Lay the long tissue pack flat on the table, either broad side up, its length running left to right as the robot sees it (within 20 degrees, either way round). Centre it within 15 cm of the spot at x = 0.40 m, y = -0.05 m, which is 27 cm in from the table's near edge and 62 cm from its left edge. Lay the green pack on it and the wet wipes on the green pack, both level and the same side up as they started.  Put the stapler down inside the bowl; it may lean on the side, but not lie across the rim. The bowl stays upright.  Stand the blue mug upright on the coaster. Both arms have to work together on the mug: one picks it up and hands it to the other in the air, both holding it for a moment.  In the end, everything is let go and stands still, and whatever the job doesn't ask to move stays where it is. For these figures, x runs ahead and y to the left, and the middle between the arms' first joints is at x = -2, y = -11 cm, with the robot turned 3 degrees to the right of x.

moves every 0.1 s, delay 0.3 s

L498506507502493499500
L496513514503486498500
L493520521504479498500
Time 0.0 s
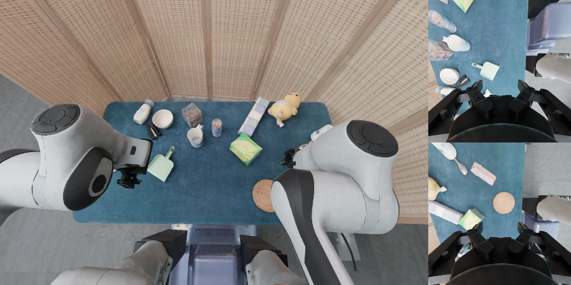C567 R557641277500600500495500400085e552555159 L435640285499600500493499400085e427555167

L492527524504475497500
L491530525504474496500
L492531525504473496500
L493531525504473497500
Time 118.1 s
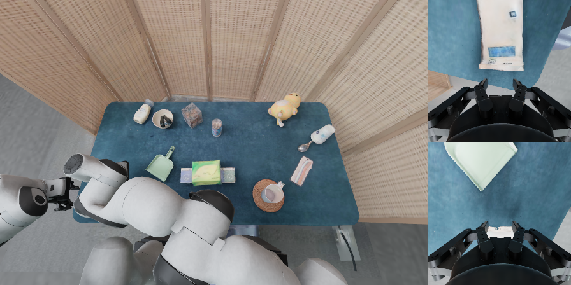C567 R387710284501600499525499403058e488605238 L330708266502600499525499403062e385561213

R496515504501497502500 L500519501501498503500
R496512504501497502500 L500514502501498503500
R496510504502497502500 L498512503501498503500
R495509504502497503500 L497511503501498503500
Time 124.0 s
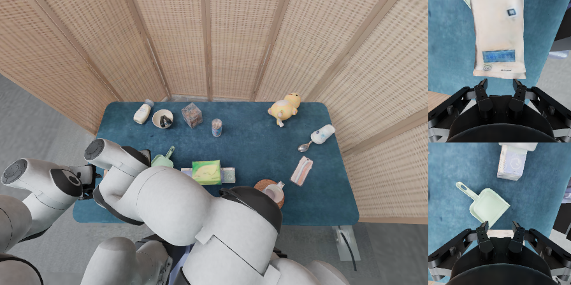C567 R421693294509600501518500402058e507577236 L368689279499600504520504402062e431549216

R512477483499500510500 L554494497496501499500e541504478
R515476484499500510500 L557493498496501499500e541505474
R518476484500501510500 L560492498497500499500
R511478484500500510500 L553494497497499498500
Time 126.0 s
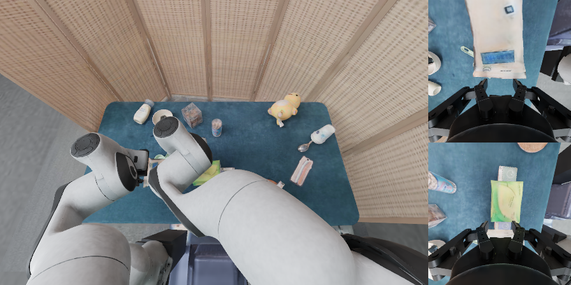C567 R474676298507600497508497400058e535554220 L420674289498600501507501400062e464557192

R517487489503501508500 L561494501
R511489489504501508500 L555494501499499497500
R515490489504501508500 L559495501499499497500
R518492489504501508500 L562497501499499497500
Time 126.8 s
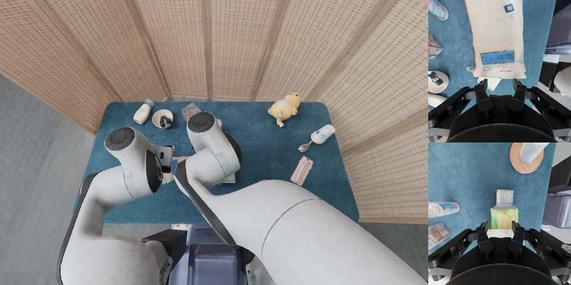C567 R496672299506600497504496400058e543550212 L442672292498600501502501400062e467559185

R511509490504501507500 L555513500498499496500
R508514490504501506500 L552519501499499496500
R504517491504501506500 L548521502499499496500
R497519492504501506500 L541524502499498496500
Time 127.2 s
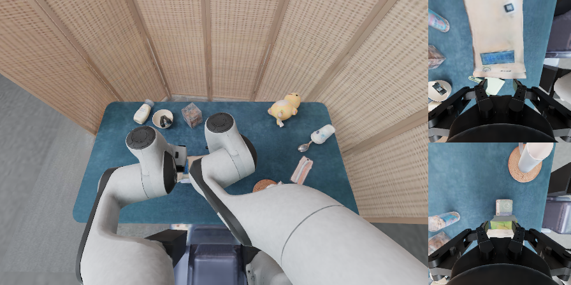C567 R508674299506600496502496400058e546549209 L453673293496600501500501400062e468560185

R489518494504500506500 L534523503500498495500
R484518495504500506500 L528521504500497495500e484488527
R481516496504499505500 L525518504500497495500e484488525
R480514496504499505500 L524515503500497495500
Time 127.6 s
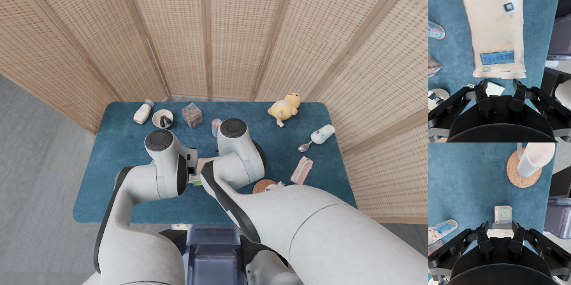C567 R515680298505600496500496400058e547549210 L460680292495600500498500400062e467558189

R479512495504499505500 L523512503500497496500
R478511495503499505500 L523511502501497496500
R478511494503499505500 L522510502501497497500
R478511494503499505500 L522510502501497497500
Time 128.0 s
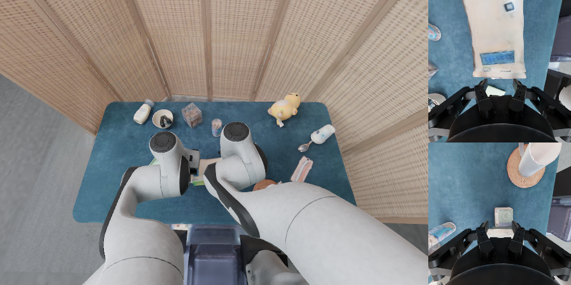C567 R516683298504600497499497400058e547550212 L461684293497600499498499400062e466557194

R477511494503499505500 L522510501501497497500
R477508494503499504500 L521507501501497497500
R477506494503499504500 L521505501501497497500
R477504494503499504500 L521503501501497497500
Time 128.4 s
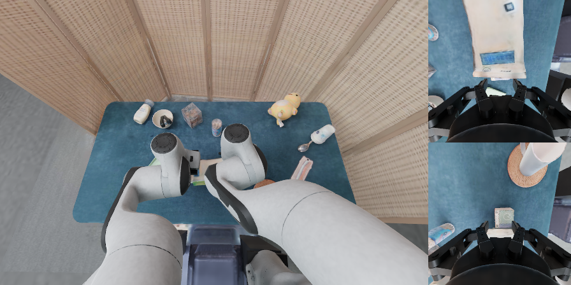C567 R516686298504600497499497400058e546550214 L461687293497600499498499400062e465556197

R477503494503499504500 L521502501501497497500
R477503494503499504500 L521502501501497497500
R477503494503499504500 L521502501501497497500
R477503494503499504500 L521502501501497497500
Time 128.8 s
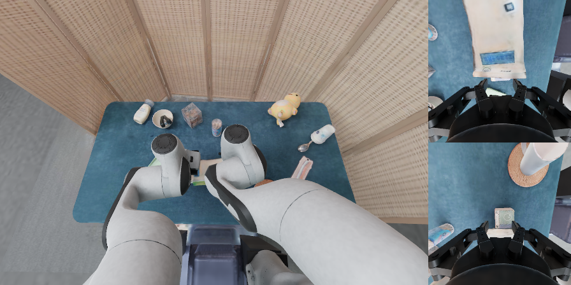C567 R516687298504600497499497400058e546550214 L461688293498600500498499400062e464556199

R477503494503499504500 L521502501501497497500
R483503494503499504500 L515502501501497497500
R489503494503499504500 L509502501501497497500
R495503493503499504500 L503502500501497497500
R501503493503499504500 L497502500501497497500
R506503492503498504500 L491502500501497498500
R512503492502498504500 L485502500
R522502491502498503500 L476501500
R530500491502498503500 L466501499
R534485490502498502500 L460487498
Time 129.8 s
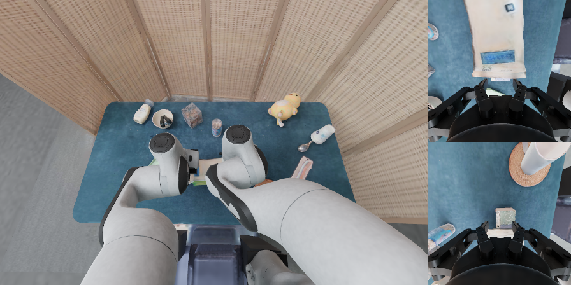C567 R517687299503600498499498400058e546550214 L461688294500600499499499400062e462555200

R534469489502498502500 L459473497
R528455487502498502500 L464459495
R523446484502497502500 L470450494501500503500
R517449483501497502500 L477451493501501505500
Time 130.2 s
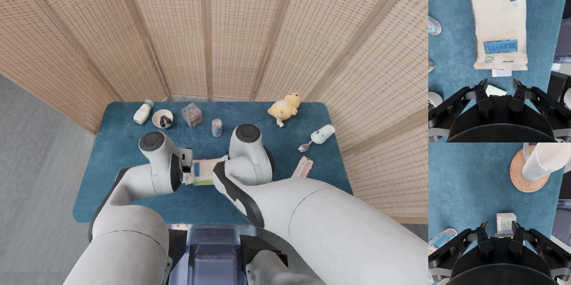C567 R524686300502600498498498400058e548550213 L455686295502600499501499400062e461554200

R513457484501497501500 L481455494501501505500
R509473485501497501500 L485469493501501505500
R506488487500497501500 L488482493501500504500
R505498488500497501500 L489492492500500504500
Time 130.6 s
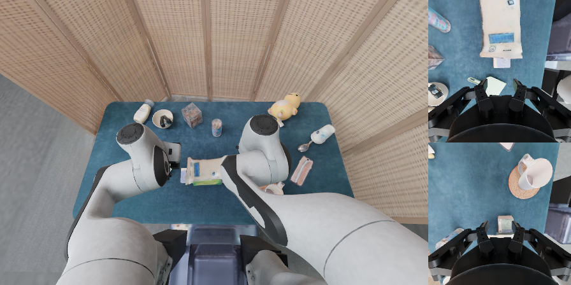C567 R530672300501600500498500400058e552548203 L449674295504600499501499400062e463556192

R505503489499497500500 L490496492500500503500
R505504489499497500500 L490497492
R505504489499497500500 L490497492
R505503490 L490497492
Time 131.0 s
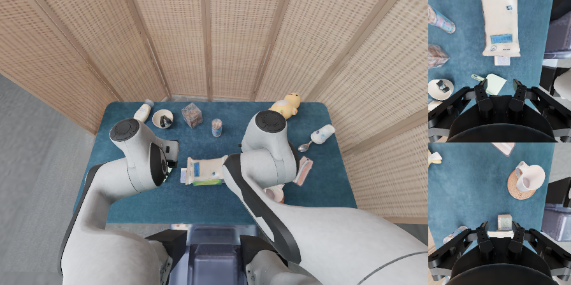C567 R530667300500600501498501400058e553548197 L448669295503600500500500400062e466558187

R505503490 L491497492
R504503491 L491498492
R504503491 L491498493
R503503491 L492499493
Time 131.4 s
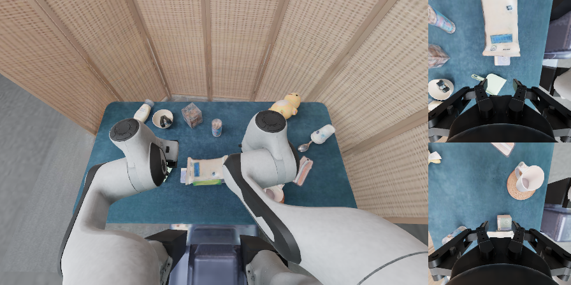C567 R530667299501600500499500400058e553548197 L448669295503600500500500400062e466558187

R503503491 L492500493
R503503491 L492500493
R503503491 L492500493
R503502492 L492500493
R501500494 L492500493
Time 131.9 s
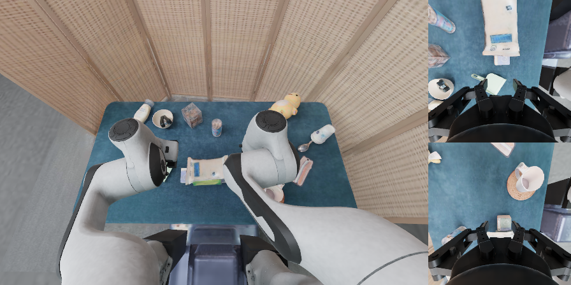C567 R531667299501600500499500400058e553548197 L447668295502600500500500400062e466558186

R499498496 L493500494
R498498499 L495499496
R498499500 L497499498
R498500501
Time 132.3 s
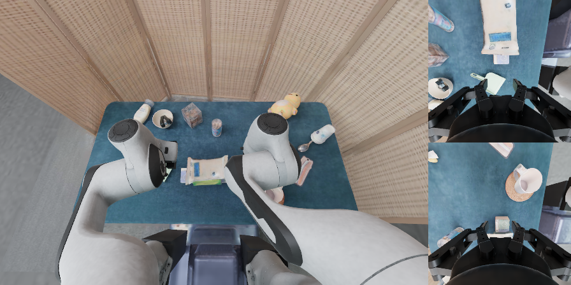C567 R532668297501600499500499400058e554548196 L446668294501600500500500400062e466558186

R499501502
R498501502
R498501503
R498500503
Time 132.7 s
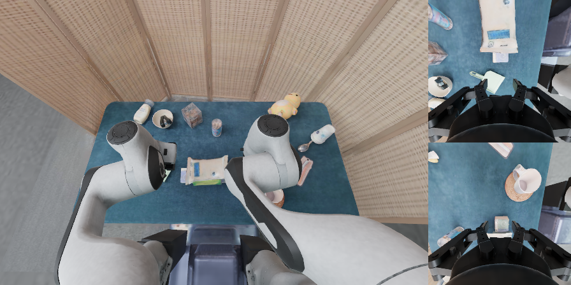C567 R532667296501600499501499400058e554548195 L445668293500600500500500400062e466559184

R498500503
R498500503
R498500503
R498500503
R498500503
R499501503
R499501503
R500501502
R500501502
R499501502
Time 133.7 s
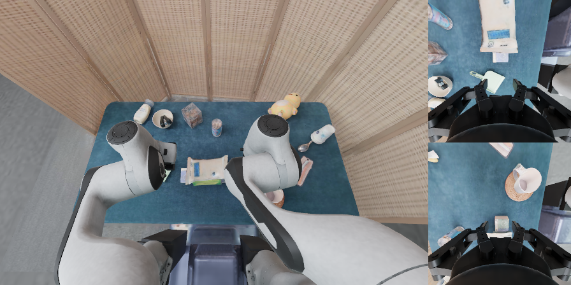C567 R532667296501600499501499400058e554548195 L445668293500600500500500400062e466559184

R499501502
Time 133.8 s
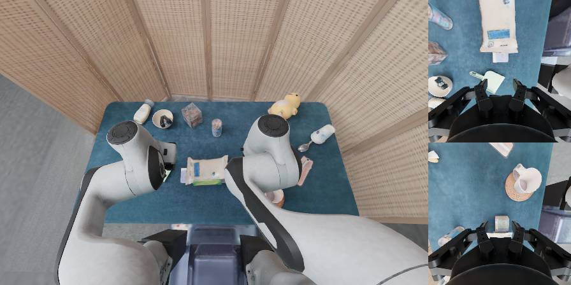C567 R532667296501600500500500400058e554548195 L445668293500600500500500400062e466559184

done
